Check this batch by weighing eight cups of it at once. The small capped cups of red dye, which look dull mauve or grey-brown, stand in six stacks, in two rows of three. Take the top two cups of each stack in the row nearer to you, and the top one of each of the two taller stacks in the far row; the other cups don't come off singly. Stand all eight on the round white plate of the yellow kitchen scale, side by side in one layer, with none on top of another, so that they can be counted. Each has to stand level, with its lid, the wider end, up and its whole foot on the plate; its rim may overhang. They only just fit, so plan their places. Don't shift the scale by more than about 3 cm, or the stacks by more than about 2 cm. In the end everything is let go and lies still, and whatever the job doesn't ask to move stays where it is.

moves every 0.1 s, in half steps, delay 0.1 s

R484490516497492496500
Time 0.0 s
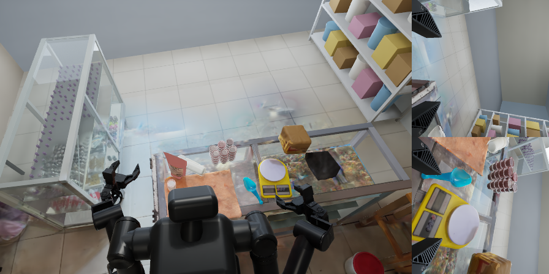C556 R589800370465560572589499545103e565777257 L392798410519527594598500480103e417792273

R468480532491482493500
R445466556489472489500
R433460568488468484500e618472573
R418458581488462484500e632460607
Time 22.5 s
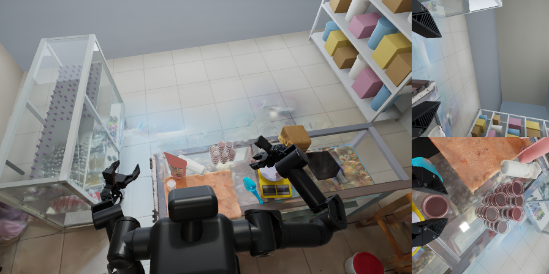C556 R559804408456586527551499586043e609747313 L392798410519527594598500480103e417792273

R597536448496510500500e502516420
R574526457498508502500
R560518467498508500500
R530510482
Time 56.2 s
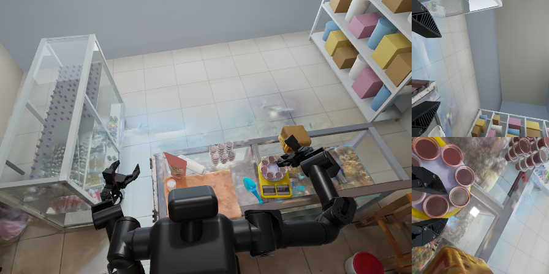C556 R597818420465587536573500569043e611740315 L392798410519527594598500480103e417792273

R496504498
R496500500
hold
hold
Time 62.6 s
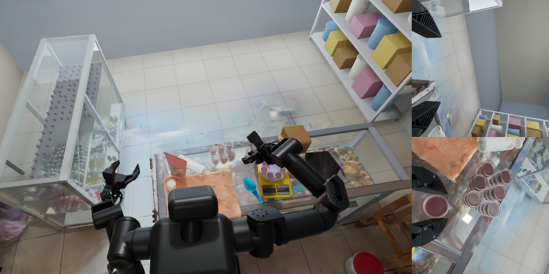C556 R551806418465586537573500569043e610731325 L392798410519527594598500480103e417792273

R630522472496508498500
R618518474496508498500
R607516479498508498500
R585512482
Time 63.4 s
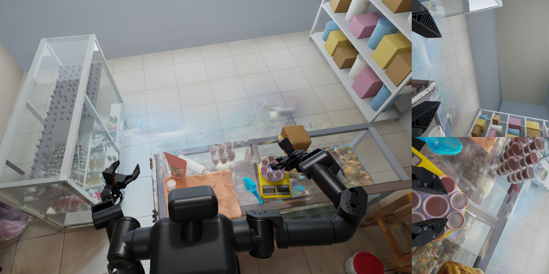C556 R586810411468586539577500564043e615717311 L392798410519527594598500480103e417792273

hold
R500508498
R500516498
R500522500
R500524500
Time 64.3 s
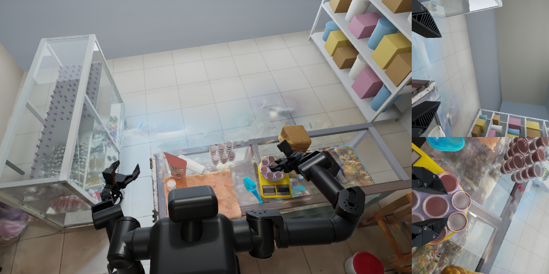C556 R586815411468587538577500564043e615719312 L392798410519527594598500480103e417792273

R500506500
R500504500
hold
hold
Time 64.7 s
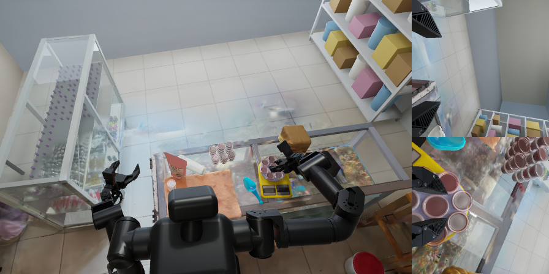C556 R586816411468587538577500564043e615720312 L392798410519527594598500480103e417792273

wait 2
R500502500500502500540
R500500500500502500540
R498498498500500500540
R498496498500500500534
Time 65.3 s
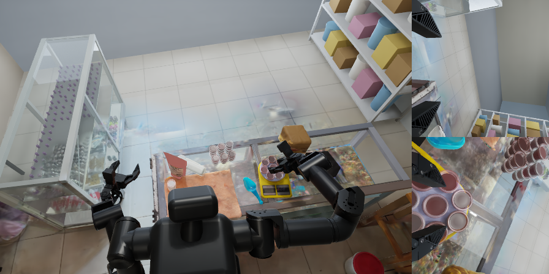C556 R586816411468586539577500563075e615720312 L392798410519527594598500480103e417792273

R500486500500500500522
R500476500500500500513
R502456500500500500505
R504444497
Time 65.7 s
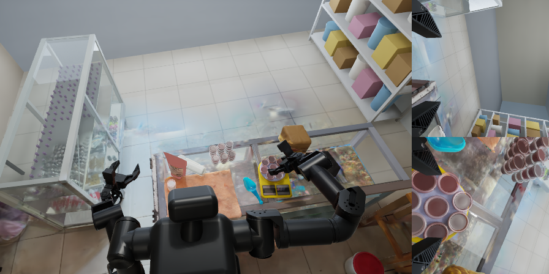C556 R586814410468587538577501564103e615718311 L392798410519527594598500480103e417792273

R511432495
R513430490
R516436488
R514444488
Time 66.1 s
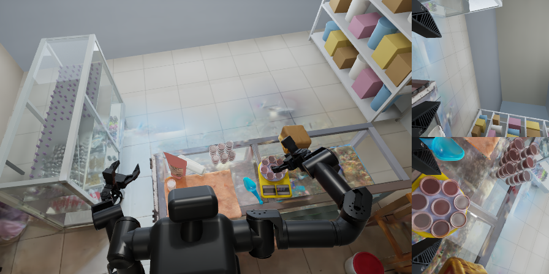C556 R588802408468587538577501564103e615711307 L392798410519527594598500480103e417792273

R511460489
R507470493
R502484496
R500492500
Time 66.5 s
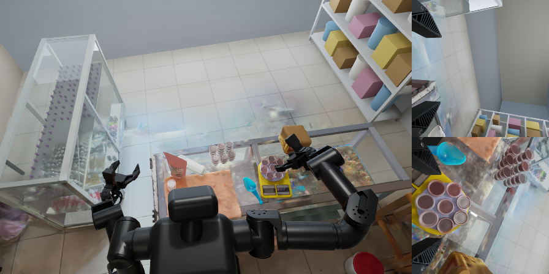C556 R590795406468587538577500564103e615707304 L392798410519527594598500480103e417792273

R498496502
R498496502
R498496502
hold
hold
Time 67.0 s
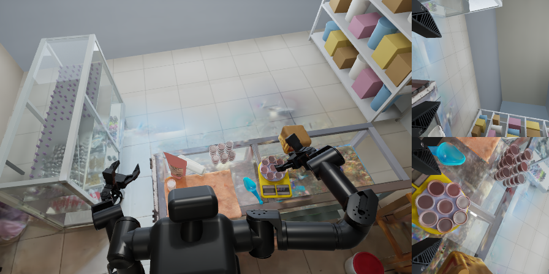C556 R590794406468587538577500564103e615706304 L392798410519527594598500480103e417792273

hold
hold
hold
hold
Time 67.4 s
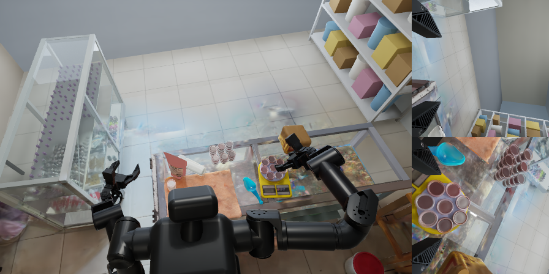C556 R590794406468587538577500564103e615706304 L392798410519527594598500480103e417792273

hold
hold
hold
hold
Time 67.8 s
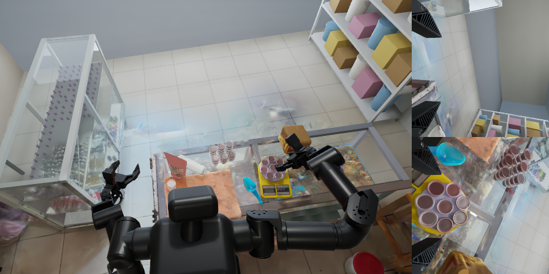C556 R590794406468587538577500564103e615706304 L392798410519527594598500480103e417792273

hold
hold
hold
hold
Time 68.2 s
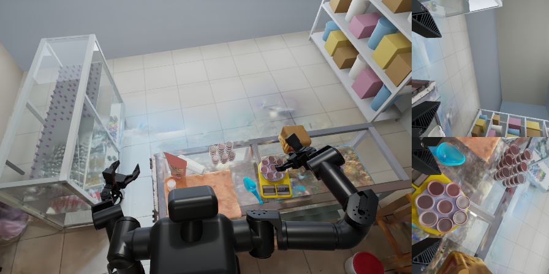C556 R590794406468587538577500564103e615706304 L392798410519527594598500480103e417792273

done
